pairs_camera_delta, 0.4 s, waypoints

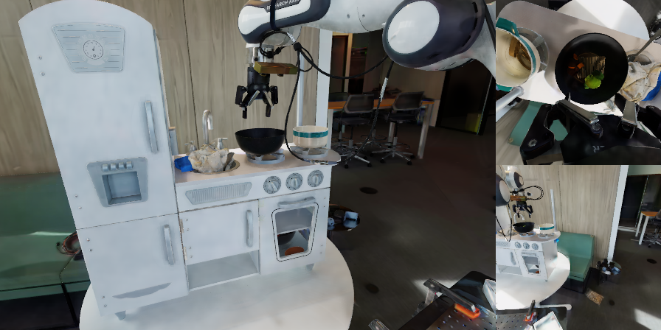R 29 -159 854, -4 93 36, -87 14 -46, 89. Camera 518, -3 -95 -31

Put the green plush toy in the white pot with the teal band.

position x=+0 y=+2 z=+0 rotation rx=+0.0 ry=+0.3 rz=+0.2 grip=-3
